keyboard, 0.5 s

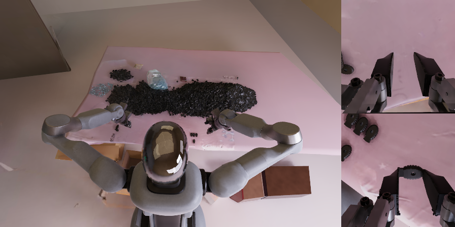R 277 1204 649, -18 97 18, 83 5 56, 29. L -315 1204 697, 9 98 20, 93 -1 -37, 27. Camera 1273, 0 83 56, 100 0 0

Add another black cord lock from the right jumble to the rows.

R> a37 f7 s18 k2 q32 l1 x6 L> a88 f15 w7 k2 q10 j1 x1
